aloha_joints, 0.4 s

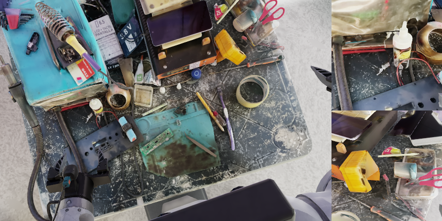R joints 5 50 -32 -120 51 6 35, 250 -405 261, 76 30 -58, 37 -93 0, 82. L joints 151 -61 -86 -130 -21 13 13, 240 191 118, 78 -14 -61, -16 -99 2, 83. Camera 104 21 908, 22 -7 -97, -32 -95 0
[2.627, -1.062, -1.497, -2.263, -0.360, 0.220, 0.220, 1.00, 0.091, 0.874, -0.557, -2.086, 0.889, 0.106, 0.604, 0.99]

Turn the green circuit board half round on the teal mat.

[2.636, -1.061, -1.564, -2.289, -0.410, 0.246, 0.220, 0.56, 0.062, 0.829, -0.576, -2.152, 0.781, 0.115, 0.574, 0.46]
